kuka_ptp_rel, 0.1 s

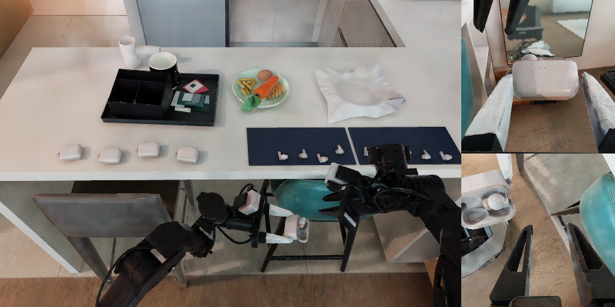R joints 4 115 -94 49 35 -56, 381 -213 83, 28 59 -76, 92 -40 3, 33. L joints -38 152 -83 -82 -59 -16, 341 -129 52, -16 -98 9, -99 17 2, 59. Camera 1 2 749, 62 1 -79, 4 -100 1

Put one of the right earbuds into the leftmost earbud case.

R: PTP_REL {A1 -0.39, A2 -0.61, A3 3.56, A4 -6.84, A5 -0.80, A6 4.15}
R: GRIP(34.3)
L: GRIP(19.0)
